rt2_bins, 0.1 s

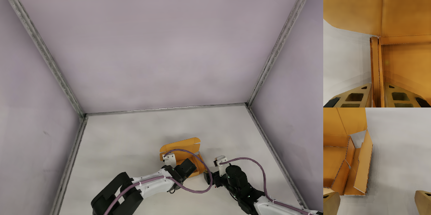R 284 -189 66, 79 25 -56, 30 -95 -1, 76. L 298 26 35, 56 8 -83, 14 -99 0, 9. Camera -41 63 884, 68 -2 -73, -7 -100 -3

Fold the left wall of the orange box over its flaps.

0 129 133 131 129 124 128 47 128 128 128 128 128 128 236
